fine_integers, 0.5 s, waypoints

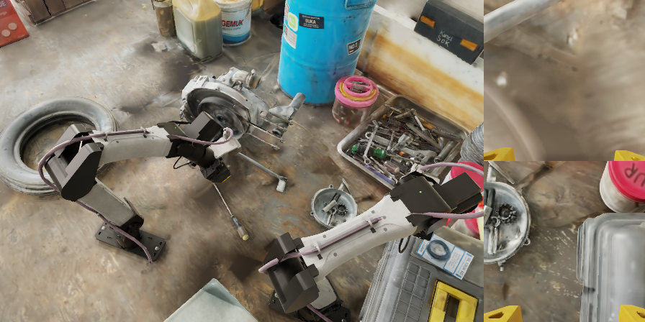R 193 -384 264, 52 -3 -85, -9 -100 -2, 46. L 272 92 99, 38 -33 -86, -65 -76 0, 47. Camera -291 -192 983, 55 21 -80, 36 -93 0
19293,-38385,26372,30174,-1380,8446,4589,27201,9205,9895,26851,-9986,7282,4662

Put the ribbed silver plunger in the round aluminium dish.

19312,-38372,26368,30175,-1372,8452,4654,28996,24484,6582,27253,-8989,7678,4586
